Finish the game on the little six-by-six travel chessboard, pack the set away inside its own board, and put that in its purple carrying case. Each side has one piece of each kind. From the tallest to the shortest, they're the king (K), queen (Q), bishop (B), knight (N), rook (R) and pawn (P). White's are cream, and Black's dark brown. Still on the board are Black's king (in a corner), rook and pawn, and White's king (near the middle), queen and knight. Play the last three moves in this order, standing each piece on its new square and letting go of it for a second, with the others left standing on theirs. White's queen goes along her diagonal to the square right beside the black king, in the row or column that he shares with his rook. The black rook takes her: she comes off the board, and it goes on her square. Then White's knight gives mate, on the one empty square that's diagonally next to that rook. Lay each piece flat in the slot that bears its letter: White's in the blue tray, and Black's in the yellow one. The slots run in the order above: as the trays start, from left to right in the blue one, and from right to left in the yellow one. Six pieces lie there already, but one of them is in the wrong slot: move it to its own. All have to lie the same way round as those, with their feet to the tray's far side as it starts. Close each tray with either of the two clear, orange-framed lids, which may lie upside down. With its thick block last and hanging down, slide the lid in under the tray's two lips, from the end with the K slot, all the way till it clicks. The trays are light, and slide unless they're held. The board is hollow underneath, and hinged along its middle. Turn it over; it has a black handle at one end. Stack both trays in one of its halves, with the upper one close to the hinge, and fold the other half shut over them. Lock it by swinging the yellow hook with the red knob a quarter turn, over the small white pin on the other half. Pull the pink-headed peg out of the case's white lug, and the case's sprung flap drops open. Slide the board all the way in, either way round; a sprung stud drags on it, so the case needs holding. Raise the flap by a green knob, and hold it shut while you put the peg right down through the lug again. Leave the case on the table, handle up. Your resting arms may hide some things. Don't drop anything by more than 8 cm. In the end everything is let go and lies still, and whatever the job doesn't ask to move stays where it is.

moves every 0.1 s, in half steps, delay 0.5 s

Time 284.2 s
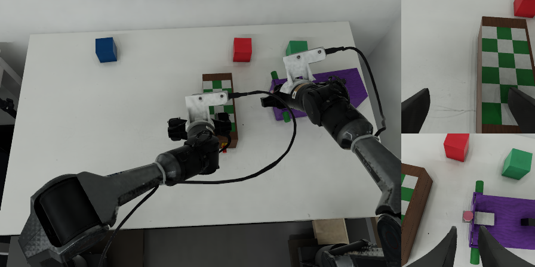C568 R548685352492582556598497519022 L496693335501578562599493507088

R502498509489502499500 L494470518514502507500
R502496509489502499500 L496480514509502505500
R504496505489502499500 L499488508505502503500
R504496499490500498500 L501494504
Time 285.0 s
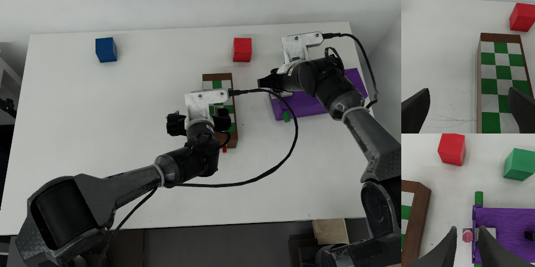C568 R547685359492587548599503513022 L495688337500573568600494506088

R505496491496498495500
R503494495
R503494497
R502494499
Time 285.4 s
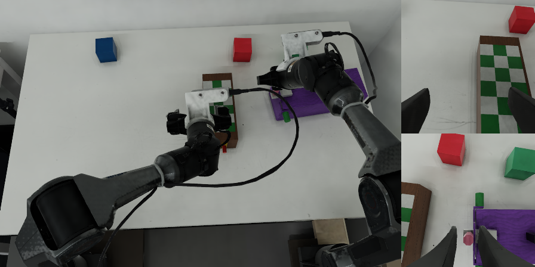C568 R547685360491588547599504512022 L495688338500572569600494506088

hold
hold
hold
hold
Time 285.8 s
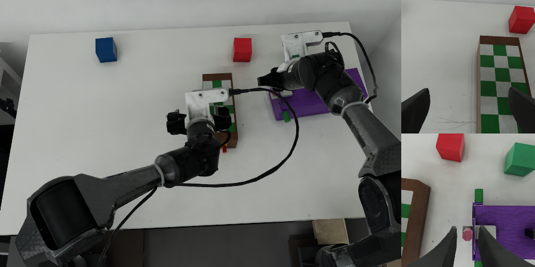C568 R547685359492589545599503512022 L495688338500572569600494506088

hold
hold
R499514498497498497500
R499524496495498497500
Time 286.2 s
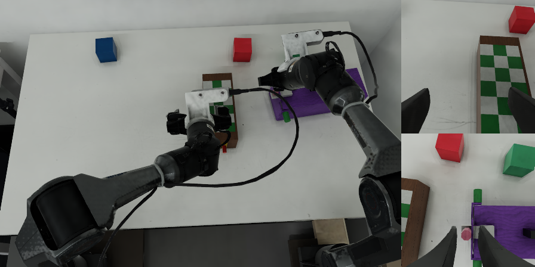C568 R548685359493589545599502512022 L495688338500572569600494506088

R498530494493500495500
R498536494492500496500
R499538496492500496500
R499538496490502498500
R500538497490502498500
R500536497492502499500
R500530497493502498500
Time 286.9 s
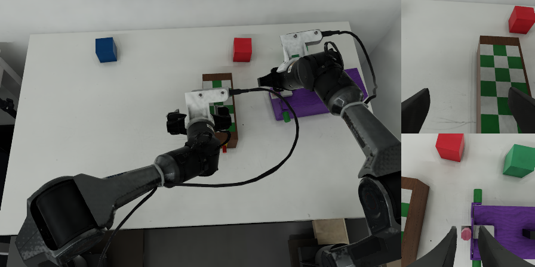C568 R548685359494589545599500514022 L495688338500572569600494506088

R500522497
R500518497
R500516497
R500516497
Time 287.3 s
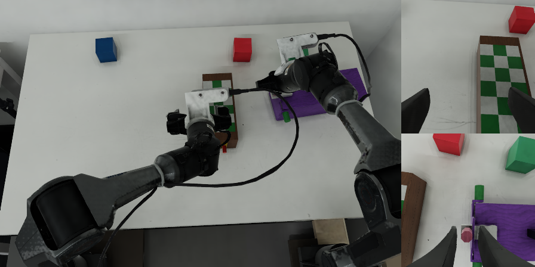C568 R548689358495591542599499514022 L495688338500572569600494506088

R500512497
R499508498
hold
hold
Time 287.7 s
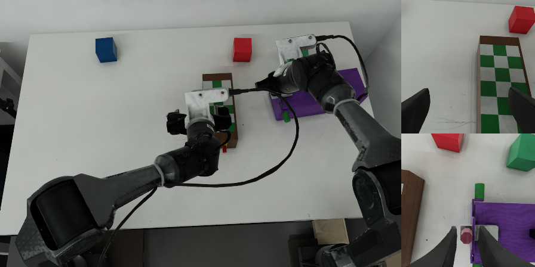C568 R548691358496591541599498514022 L495688338500572569600494506088

hold
hold
R500500500500500500478
R500500500500500500478
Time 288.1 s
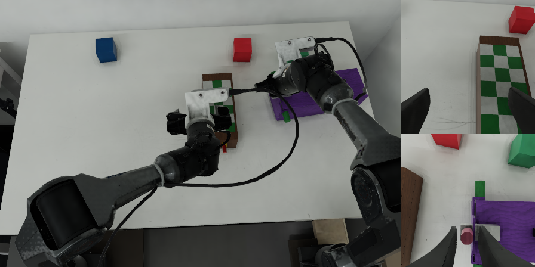C568 R548692358496592539599499513022 L495688338500572569600494506088

R500500500500500500489
R500500500500500500489
R500500500500500500489
R500492500
R500484500
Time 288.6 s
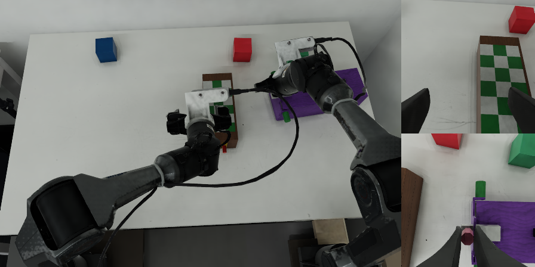C568 R548692358496592539599499513012 L495688338500572569600494506088

R502476499
R502470499
R500460500
R500452500
R502438499
R502428496
R502442496
R502462496
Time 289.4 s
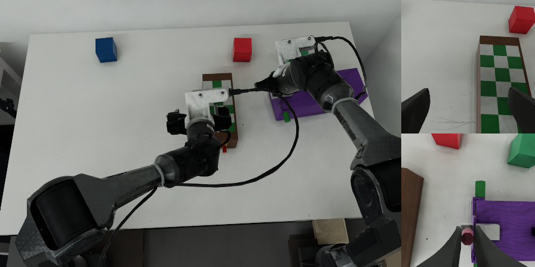C568 R548692358496592539599498513012 L495688338500572569600494506088

R502478496
R500484497
R502484499
R500486500
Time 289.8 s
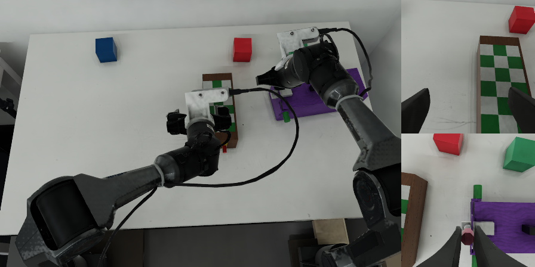C568 R548684358497592539599498513012 L495688338500572569600494506088

R500492500
R502496499
hold
hold
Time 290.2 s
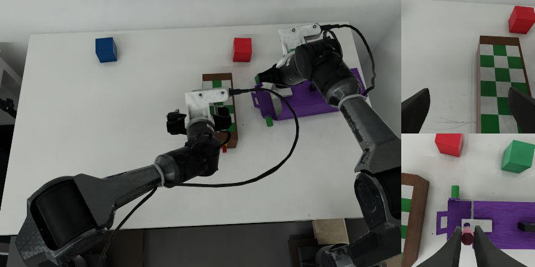C568 R548682358497592539599498513012 L495688338500572569600494506088

hold
hold
hold
R507472502508498504490 L517504514502500496500
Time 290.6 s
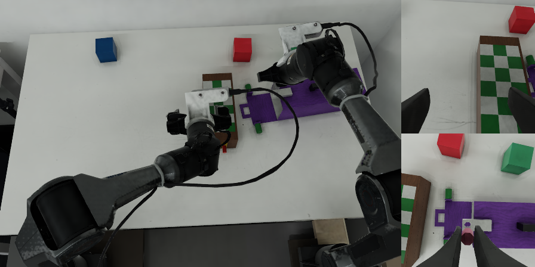C568 R547680358496592539599498513012 L495688338500572569600494506088

R514442504517494504490 L535510526503500495500
R519420505525492505490 L546514537505500493500
R512442505518492503490 L535512526503500495500
R529452510518496503490 L536510527504500492500
R546458514517500502490 L542508532505500491500
R561450517521502501490 L552510540505500488500
R571462519520504499490 L537506529505500491500
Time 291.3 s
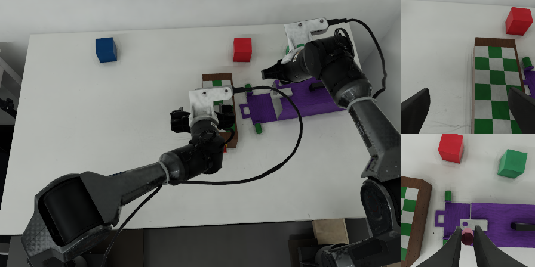C568 R549674358494590543599499515012 L499689340501572570600493505088

R578476521517506499490 L520498517504502492500
R583488522512508498490 L508492509502500493500
R555494519510506499490 L506488508502500493500
R555502519507506499490 L505488506502500493500
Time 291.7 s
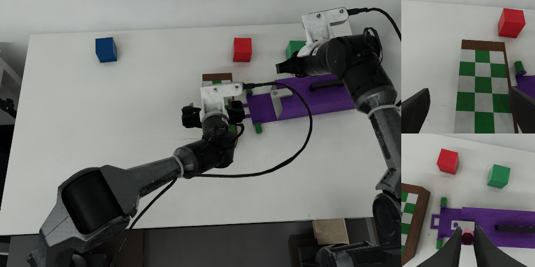C568 R554667358492586550599499517012 L504691344502571571600492505088

R562510521507508499490 L504490505502500493500
R578516521504510499490 L504490505
R555516519503508500490 L503492503
R554528521500506500490 L501492502
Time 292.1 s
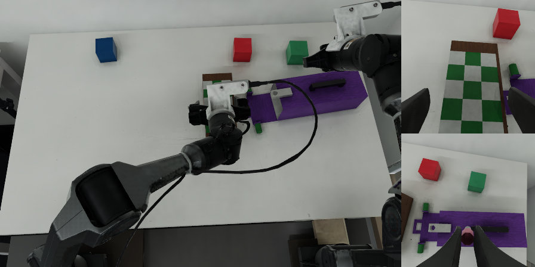C568 R567661360495582557599497513012 L508694346503570571599491505088

R559534524500506500490 L500492500
R574540527500508500490 L500494500
R553530523501508502490 L500494500
R552534522501506502490
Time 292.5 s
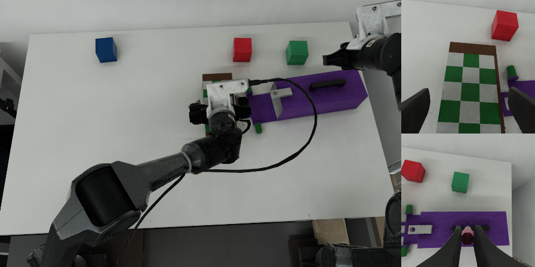C568 R580661361499581559599494509012 L508693347504570572599489505088

R556540524500506500490
R567548525498508501490
R549536522498506501490
R546538521500504503490
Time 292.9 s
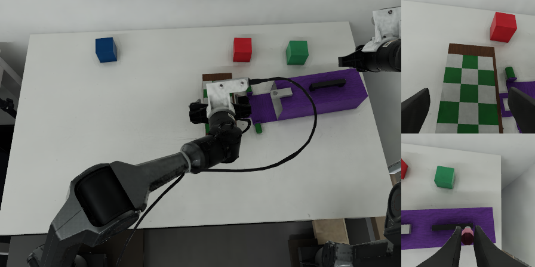C568 R590666362502583556600494506012 L508693347505569572599488505088

R546546521500504503490
R558558522497504503490
R541542518
R535546517498502504490
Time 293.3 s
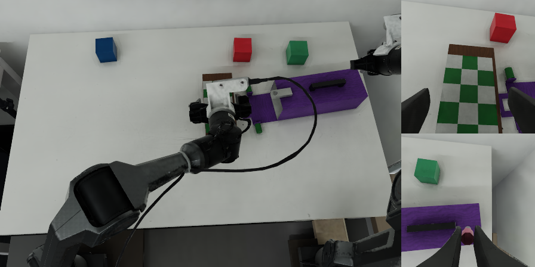C568 R598672363504584554600493503012 L508692347505569572599487505088

R533554517498502504490
R537564519497500505490
R528552515
R519544513498500504490
